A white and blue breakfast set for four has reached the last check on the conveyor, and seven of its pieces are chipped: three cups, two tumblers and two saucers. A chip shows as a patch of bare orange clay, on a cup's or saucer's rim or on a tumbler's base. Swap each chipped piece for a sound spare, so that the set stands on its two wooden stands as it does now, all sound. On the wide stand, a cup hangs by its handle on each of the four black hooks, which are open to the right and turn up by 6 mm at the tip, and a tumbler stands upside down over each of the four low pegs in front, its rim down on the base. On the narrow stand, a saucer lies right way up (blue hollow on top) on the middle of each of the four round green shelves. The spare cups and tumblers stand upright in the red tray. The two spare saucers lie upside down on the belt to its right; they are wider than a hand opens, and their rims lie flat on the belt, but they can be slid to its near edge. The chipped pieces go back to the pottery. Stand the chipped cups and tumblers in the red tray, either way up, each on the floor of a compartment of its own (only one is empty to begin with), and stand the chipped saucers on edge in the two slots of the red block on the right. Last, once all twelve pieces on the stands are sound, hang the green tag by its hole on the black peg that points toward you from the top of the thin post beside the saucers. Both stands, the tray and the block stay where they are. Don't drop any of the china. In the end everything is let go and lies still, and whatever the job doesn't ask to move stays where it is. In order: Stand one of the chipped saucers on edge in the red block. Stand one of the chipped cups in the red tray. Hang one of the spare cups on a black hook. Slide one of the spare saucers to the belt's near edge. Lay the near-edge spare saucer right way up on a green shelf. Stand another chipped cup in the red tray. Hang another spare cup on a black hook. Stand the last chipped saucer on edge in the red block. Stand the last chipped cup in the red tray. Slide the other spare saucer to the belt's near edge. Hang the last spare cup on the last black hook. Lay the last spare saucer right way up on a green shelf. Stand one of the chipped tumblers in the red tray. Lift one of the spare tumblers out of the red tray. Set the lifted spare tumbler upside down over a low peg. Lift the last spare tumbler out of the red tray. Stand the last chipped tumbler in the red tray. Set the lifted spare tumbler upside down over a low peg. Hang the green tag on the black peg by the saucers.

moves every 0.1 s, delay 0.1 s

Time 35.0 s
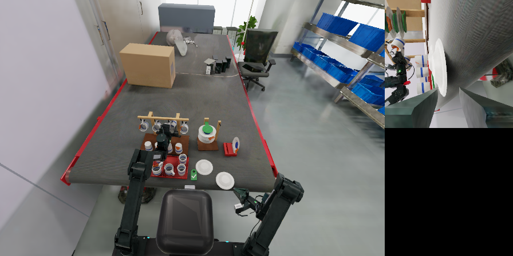C547 R572735340434526570518596481030 L470694436520495598402502520056

hold
L501500498497499501490
L502500496495498501490
L502500495491497503490
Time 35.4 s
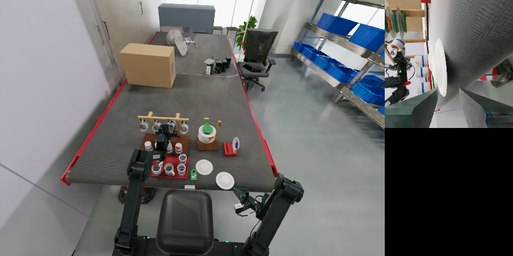C547 R572735340434526570518596481030 L469695435519498598402502519056

L500497494489497503490
L499499494488496504490
L498502494488496504490
L500504494488496503490
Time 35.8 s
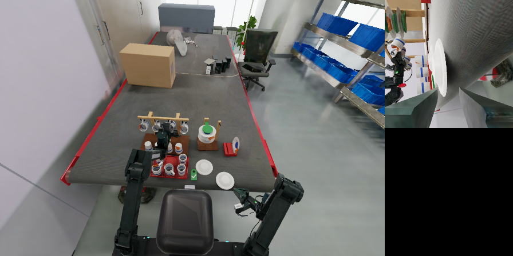C547 R572735340434526570518596481030 L469696433514511598401501514056

L500502495488496503490
L500501495489495502490
L500503495489495502490
L500503496491496502490
